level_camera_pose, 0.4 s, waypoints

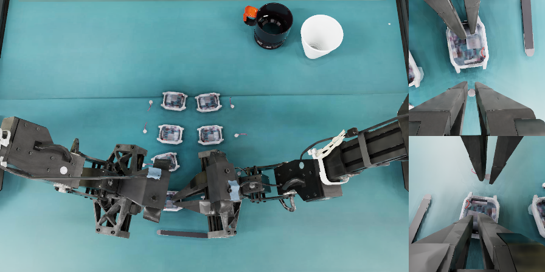R -53 761 100, -90 42 -10, -12 0 99, 0. L -112 755 106, 39 92 -6, -17 1 -99, 5. Camera 783, -1 96 28, 100 1 0
R487690275410542490488500599000 L472689276539592494483501401005

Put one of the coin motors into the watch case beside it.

R487691275410543490488500599000 L482687276540591493483500401000
